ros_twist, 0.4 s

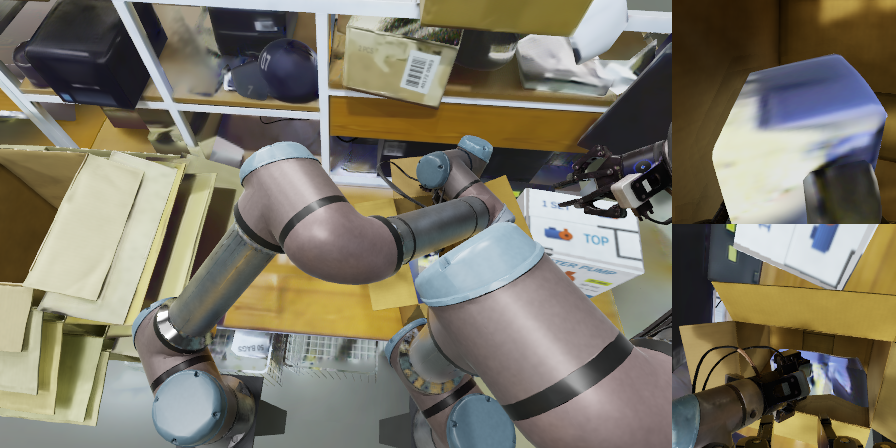R 421 -419 488, 17 49 -85, -93 -19 -30, 33. L 436 -222 172, -44 18 -88, 20 -93 -30, 82. Camera -17 3 1090, 49 3 -87, 8 -100 1

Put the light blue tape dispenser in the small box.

right_twist: {linear: {x: 0.000, y: 0.000, z: 0.000}, angular: {x: 0.00, y: 0.00, z: 0.00}}
right_gripper: {position: 0.032}
left_twist: {linear: {x: 0.000, y: 0.004, z: -0.066}, angular: {x: 0.00, y: 0.00, z: 0.00}}
left_gripper: {position: 0.042}
